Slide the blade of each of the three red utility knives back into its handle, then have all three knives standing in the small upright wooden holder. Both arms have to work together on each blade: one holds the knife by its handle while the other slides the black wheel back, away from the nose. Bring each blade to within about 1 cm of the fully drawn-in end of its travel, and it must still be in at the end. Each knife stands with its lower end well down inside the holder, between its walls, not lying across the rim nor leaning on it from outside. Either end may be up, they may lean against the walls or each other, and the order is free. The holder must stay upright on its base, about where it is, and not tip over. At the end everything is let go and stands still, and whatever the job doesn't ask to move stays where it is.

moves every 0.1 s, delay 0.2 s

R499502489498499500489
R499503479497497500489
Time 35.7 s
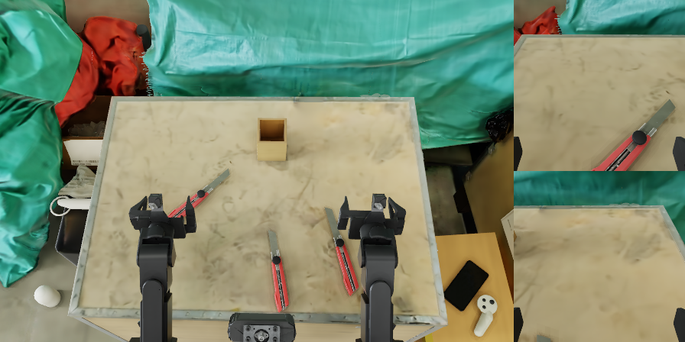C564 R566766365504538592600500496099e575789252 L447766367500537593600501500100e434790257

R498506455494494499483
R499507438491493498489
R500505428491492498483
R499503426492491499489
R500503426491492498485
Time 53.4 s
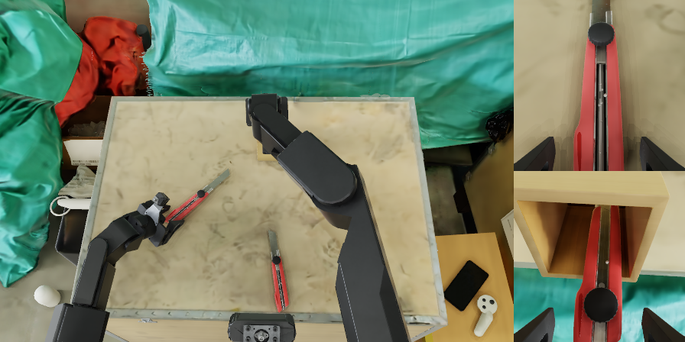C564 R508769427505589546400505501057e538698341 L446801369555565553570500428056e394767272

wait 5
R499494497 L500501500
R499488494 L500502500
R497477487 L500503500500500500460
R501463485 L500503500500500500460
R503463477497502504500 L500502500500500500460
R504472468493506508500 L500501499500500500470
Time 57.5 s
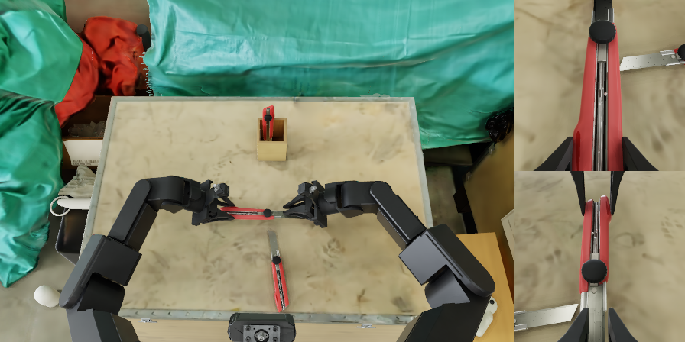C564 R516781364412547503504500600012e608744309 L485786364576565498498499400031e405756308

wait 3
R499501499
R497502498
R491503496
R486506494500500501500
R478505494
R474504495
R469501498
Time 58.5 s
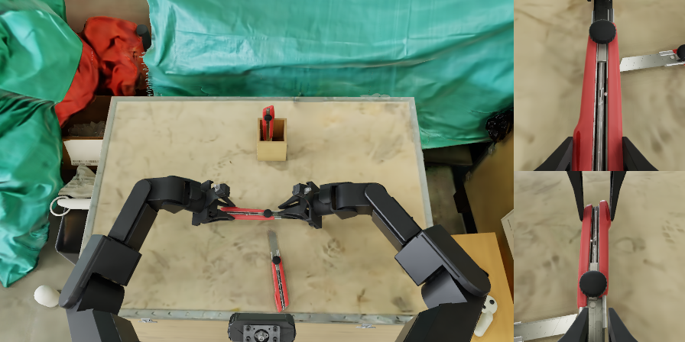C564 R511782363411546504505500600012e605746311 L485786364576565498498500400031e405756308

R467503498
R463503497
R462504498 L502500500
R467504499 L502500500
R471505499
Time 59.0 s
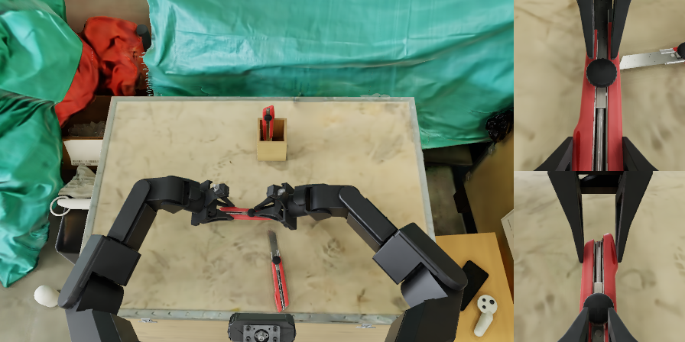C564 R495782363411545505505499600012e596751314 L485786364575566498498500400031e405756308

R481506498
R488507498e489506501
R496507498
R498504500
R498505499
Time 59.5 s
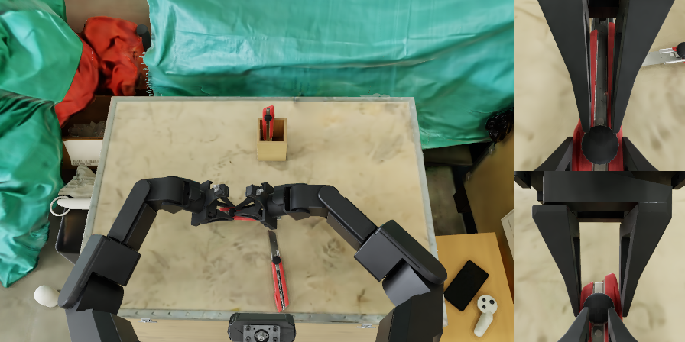C564 R486782364411546504504499600012e589753317 L485786364575566498498499400031e405756308

R498505499
R498505499
R499505499
R499504499
R499504499
R499503498
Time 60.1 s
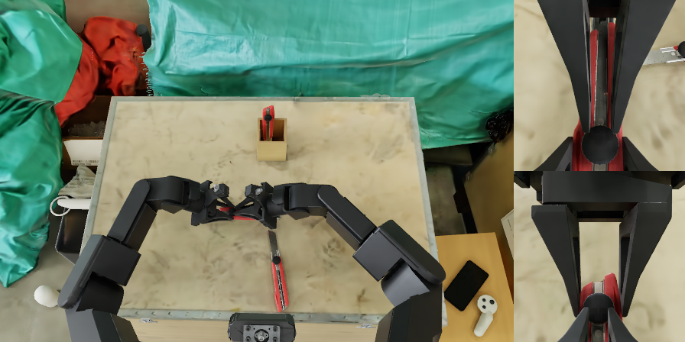C564 R486782364411546504504499600012e589753317 L485787364575566498498499400031e405756308

R500503498 L502499500
R500502498 L502499499
R500502498 L502499500
R500502498 L502499499
R500502498 L502499500
R500502498 L502498499
R500502499 L502498500
R500502499 L502498499
R500502499 L502498500
R500502499 L502498500
R500502499 L501499499
R500497499 L501499500
R500493498 L502499499
R502487499 L501499500
R504482500
R518476500 L501498500501501500490
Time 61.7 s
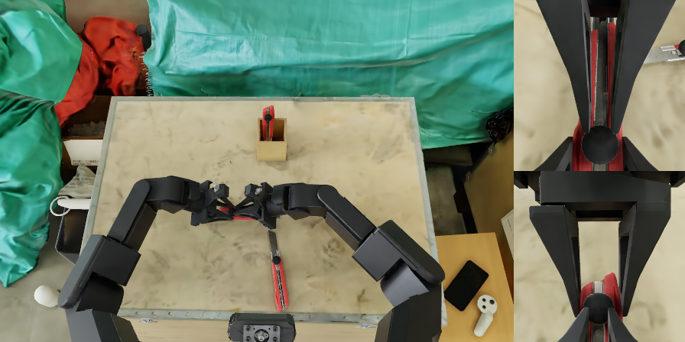C564 R486782364412547504505501600012e590753317 L485787364575566498498499400031e405756308

R531471500 L500499501
R549469499503502501505 L498492505506505508490
R562472501502506499505 L495483508511511514490
R557475485502515498514 L498466512518520519490e499454537
R542483465501523497511e551512440 L498459514522524524490
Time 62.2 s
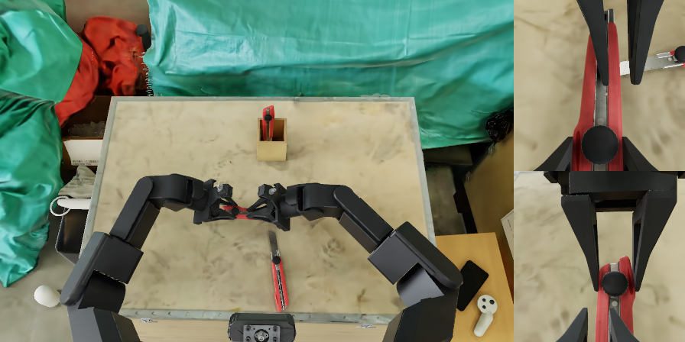C564 R501776360412548503506503600016e600752309 L487781365571570497488507401031e407750313

R522487430499525498516e538528426 L498456516525525527490
R512486422500531497511 L500456515525526526490
R511481416500535497516 L502458514524527526490
R514478412500538497512 L500459517525525526490e515415528
R511479406498538499515 L501466521525524526490
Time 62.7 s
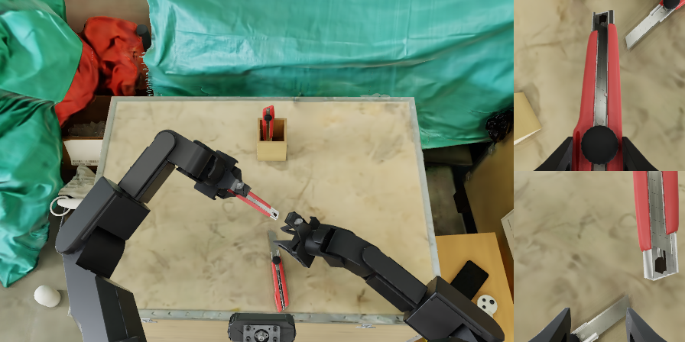C564 R515779341433559545557502582041e610763279 L490757370539592506437531429031e413722331

R500480405496533504509 L498466520525526527490
R494492430496523506505 L506478520525527526490
R500507460497519502500e461517426 L510490515523528526490
R504513488499511499500e482504461 L503497520520523525490e536433496
R500518501498504500500 L495495528517516521490e534446494
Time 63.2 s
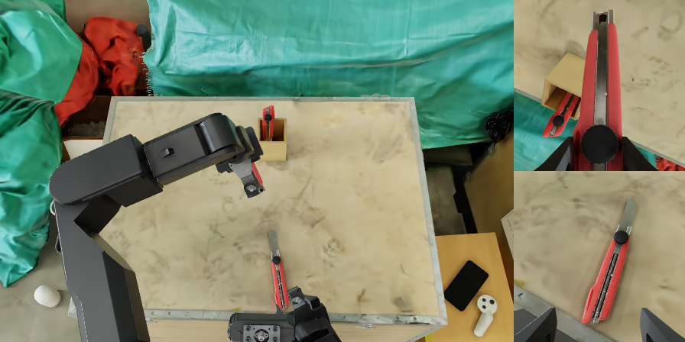C564 R518776305471563572593499537055e594782243 L497743382512591539404521482031e426685339

R507510510501502497500 L488498536512507514490
R508503509 L486504535504500507490
R507499508 L484504535503496503490
R507498508 L483500531504494502490
R507499508 L485497522504495501490
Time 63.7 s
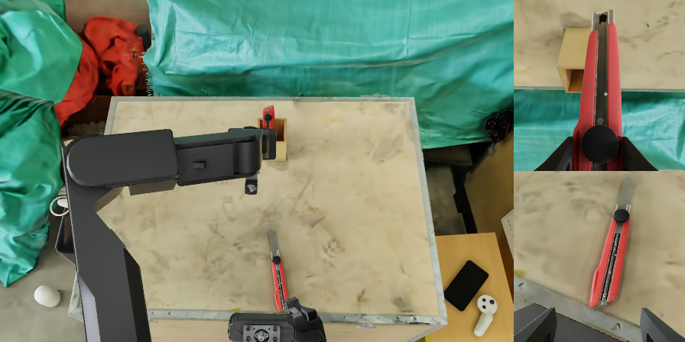C564 R517781302473565571594502535055e589783234 L500743391506587550400504505031e439668338

R506499506 L487498515503496501490
R503500503 L487498512502496501490
R501499502 L487498512502496501490
L487497512503496501490
L487498512503496501490
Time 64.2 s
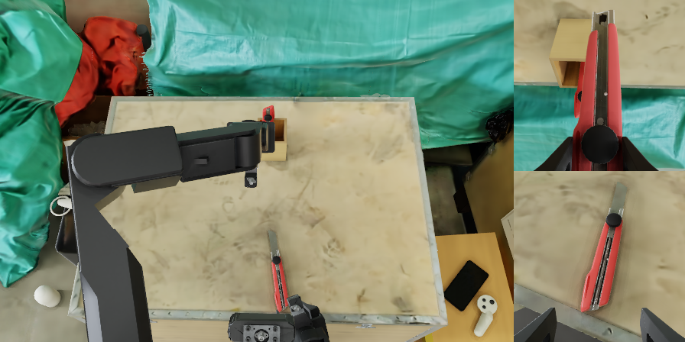C564 R518781304474565572594500534055e590783235 L499743394505586550400504503031e440668338

L490498509502497501490
L491499506
L495500503
L497500501
L497500501
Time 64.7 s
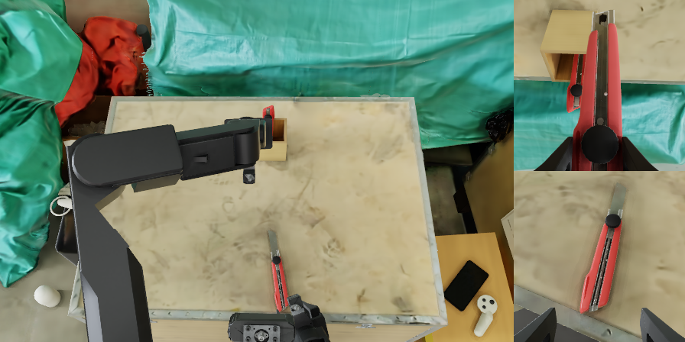C564 R518781304474565572594500534055e590783236 L498742396503585552400503501031e440668338

L498500501
hold
hold
hold
hold
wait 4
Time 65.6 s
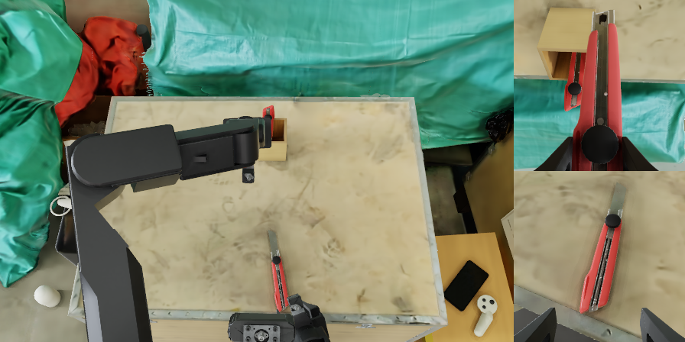C564 R518781305474565572594500534055e589783235 L497742397503585553400503501031e441668338

R499506502500502501500 L503500506
R498511505500504501500 L506501511
R494525510499508499500 L513502522
R490534515499512499500 L523504529
R488540516498512499500 L529504535
R490540514498510498500 L527507537
R493533509498506498500 L522510536501499500490
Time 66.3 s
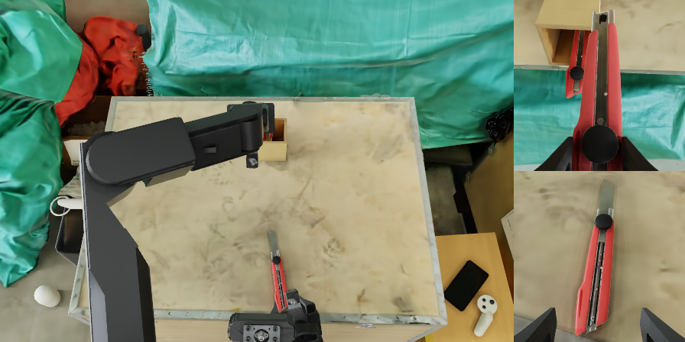C564 R516790311484563576598501520055e583785235 L502741409503585553400503501031e449669339

R494525506498504499500 L521511533
R498515504 L516517520
R497509503 L513522510e516527506
R498504501 L511529499e505528507
R498502501 L516536490497500497490
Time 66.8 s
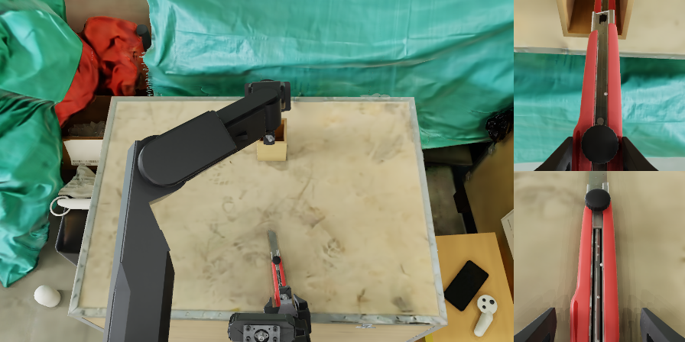C564 R515801314490565575599500513055e578787235 L507745423500582557400500500031e464677341

R498500501 L517537488497502498490
R498500501 L518537488498503498490
R498501500 L518537491498502498490
L518537492497502499490
L517528498
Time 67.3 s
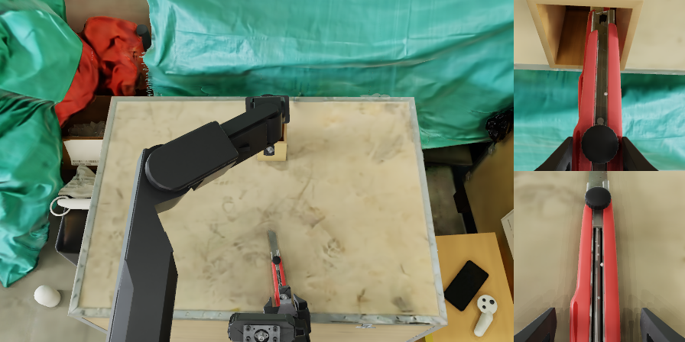C564 R515801314490565575599500513055e577787235 L508761422501584555400502499031e464688344

L515521503e514522500
L511514504e511517500
L512512500498500496490
L514507497498501497490
L515503495
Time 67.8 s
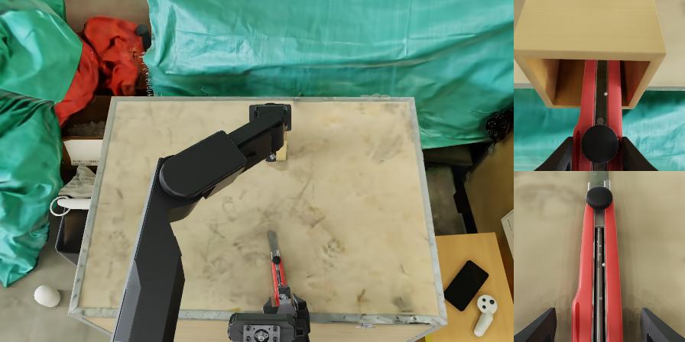C564 R515801314490565575599500513055e577787235 L509769425501584555400501500031e468696344

L515504494
L515504493
L515504493
L516504493
L513504494499501499522
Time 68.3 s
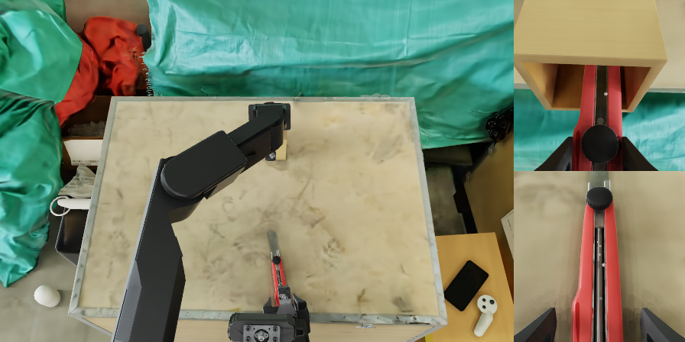C564 R515801314490565576599500513055e577787235 L509769425501584555400502499031e468696344

L507503496500501499522
L502501499500500499520
L499502499
L498502500
L499502499
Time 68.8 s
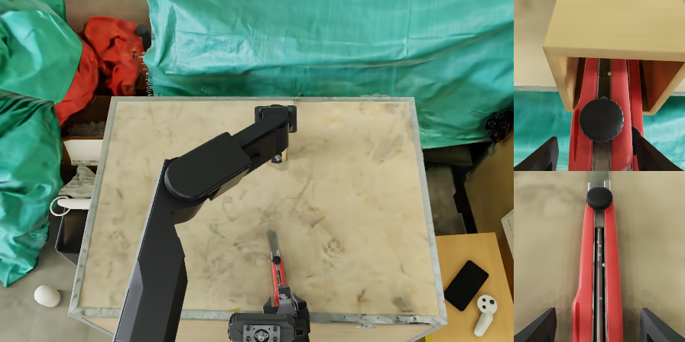C564 R515801314490565576599500513055e577787235 L513770424503584555400503501052e470697344

hold
hold
hold
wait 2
R500500500500500500460 L500494497
R500500500500500500460 L500489493
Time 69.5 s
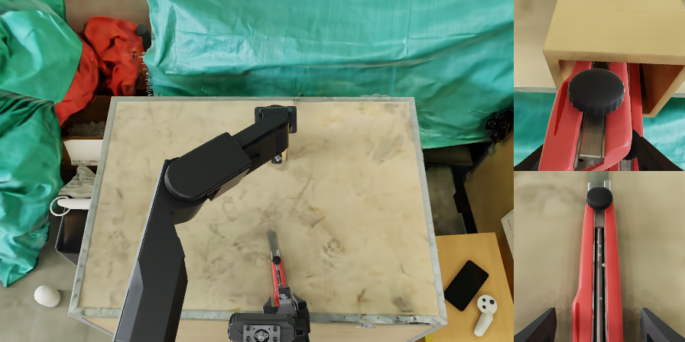C564 R515801314490565576599500513055e577787235 L513770423503584554400503501052e469696344

R500500500500500500460 L500475486
R500500500500499500470 L497460484
R500497500500499500470 L492454478499498496500
R500495500500500500470 L490462470495494492500
R501484503501497500490 L479480457487487486500
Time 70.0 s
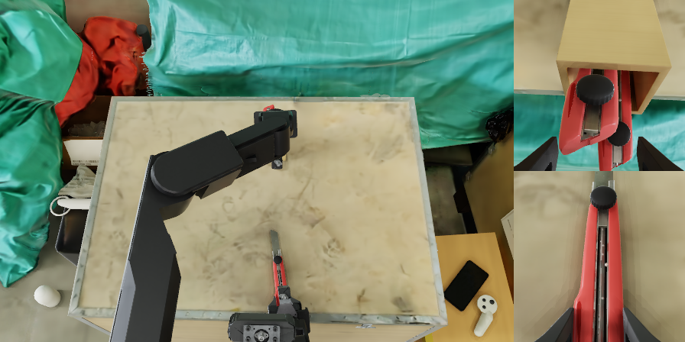C564 R514801314490565576599500513031e578787236 L512762415502586551400505496052e459693344

R501473506501494500490 L472491449481481480500
R505468521503482501490 L466495448480478476500
R510467534504472502490 L464505444477476475500
R522472548508465499490 L468510447476477474489
R521476551508461500490 L474508455478477472489
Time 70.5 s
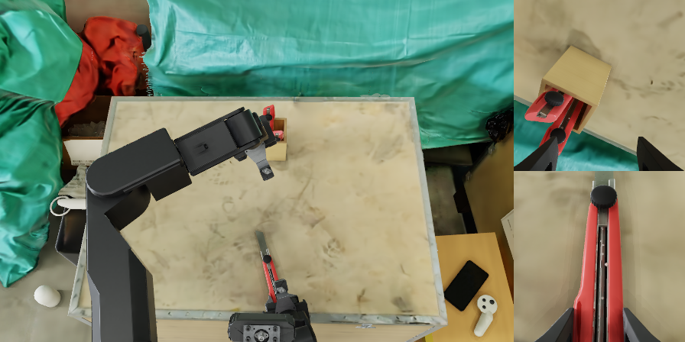C564 R513796318470569566592504539031e588782248 L496757389517596522415526453052e431698341

R525484552507460497490 L470509468480476474484
R526492555505462496490 L464515476478474474491e439517461
R527498558504464495490e522447561 L459524473476475477486e441514456
R526502558503464495490e502456562 L464528468477479480491
R518504551501474496490 L475529462477482478488
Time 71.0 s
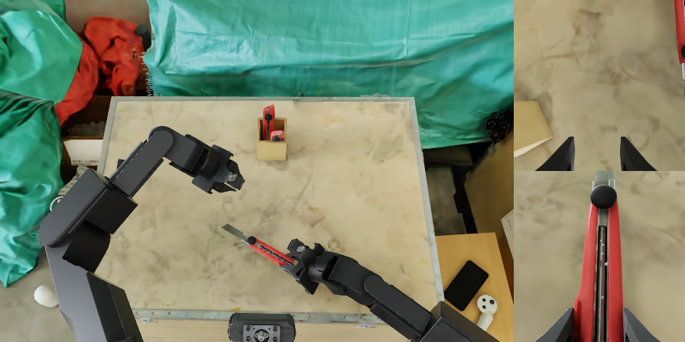C564 R518787337426562526535502594031e616758282 L485761370562579499461530413026e402723325

R509503543499482496490 L477525463477481476493
R496501521499489499490 L486524474483484482500
R493503511 L498527479487488487500
R497502501 L521524488493495492500
L532522492498499497500
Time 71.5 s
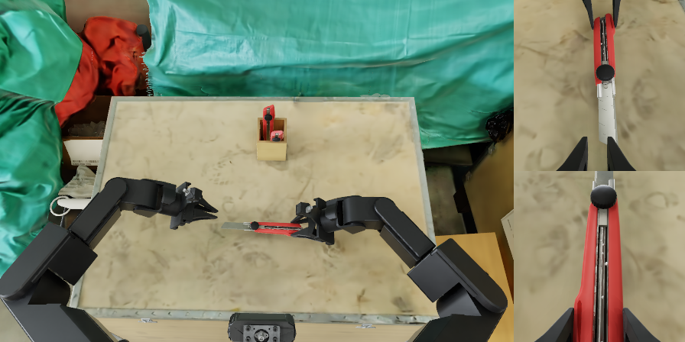C564 R521785353423564503503500600031e614746302 L477774356587550498497502400013e387734307

L534512499
L527506496
R500501498 L512504497
L506503497
L504502497
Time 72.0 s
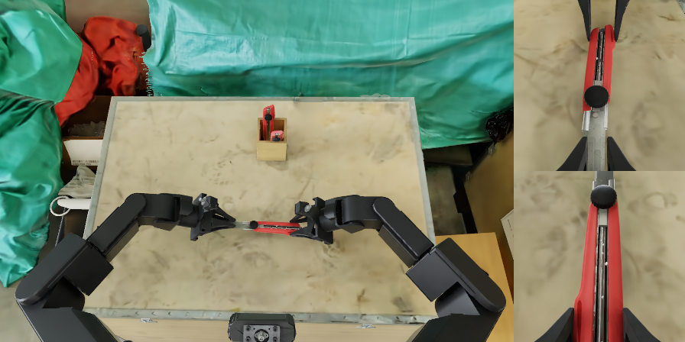C564 R521786353423564503504500600031e613746303 L487780355589546499499500400013e391742306

L504502497
L504502497
L504502497
L504501497
L503501498
L502502499
L501502499
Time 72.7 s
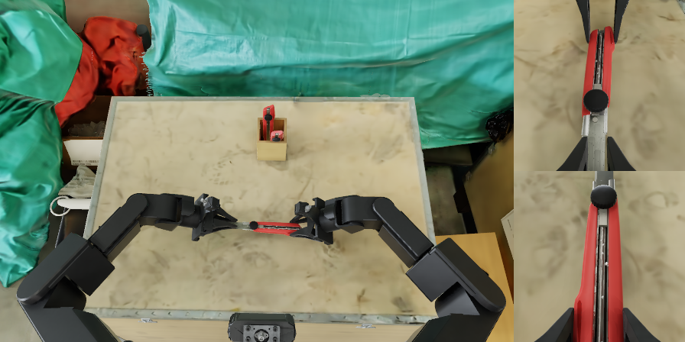C564 R521786353423564503503500600031e613746303 L488780354589546498498500400013e391742307

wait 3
L501501501
L503502501500501500500
L508503502500502501500
L511504503500503501500
L515503504
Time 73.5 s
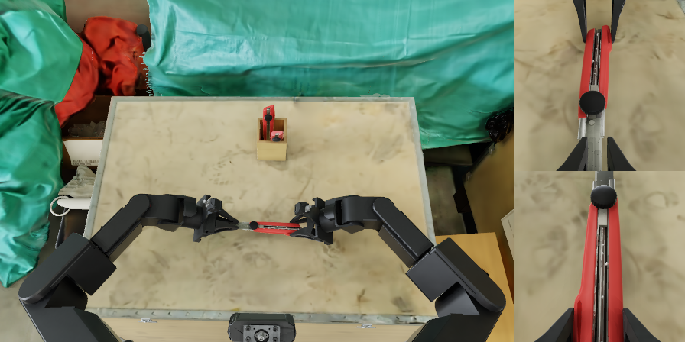C564 R521786353423564503503500600031e613746303 L490781353588547497496500400013e393743308

L517500508501500501500
L522497507
L526497506
L531497504
R495498499 L537496502
